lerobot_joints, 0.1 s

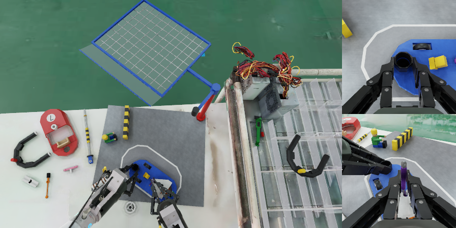R joints 23 -83 -30 64 5 -17 -92, 476 59 88, 83 49 -27, 51 -86 0, 8. L joints -57 54 59 -74 118 14 -72, 525 142 41, 63 -42 -65, -55 -83 0, 29. Camera 447 23 918, 34 -3 -94, 3 -100 4
{"right_j1.pos": 23.4, "right_j2.pos": -82.8, "right_j3.pos": -30.4, "right_j4.pos": 64.5, "right_j5.pos": 5.5, "right_j6.pos": -16.8, "right_j7.pos": -92.2, "right_grip.pos": 8, "left_j1.pos": -57.1, "left_j2.pos": 53.8, "left_j3.pos": 59.2, "left_j4.pos": -74.2, "left_j5.pos": 118.1, "left_j6.pos": 14.3, "left_j7.pos": -72.0, "left_grip.pos": 29}

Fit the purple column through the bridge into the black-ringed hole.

{"right_j1.pos": 22.9, "right_j2.pos": -81.9, "right_j3.pos": -30.6, "right_j4.pos": 64.9, "right_j5.pos": 5.4, "right_j6.pos": -17.0, "right_j7.pos": -91.9, "right_grip.pos": 0, "left_j1.pos": -57.1, "left_j2.pos": 53.8, "left_j3.pos": 59.2, "left_j4.pos": -74.2, "left_j5.pos": 118.1, "left_j6.pos": 14.3, "left_j7.pos": -72.0, "left_grip.pos": 0}
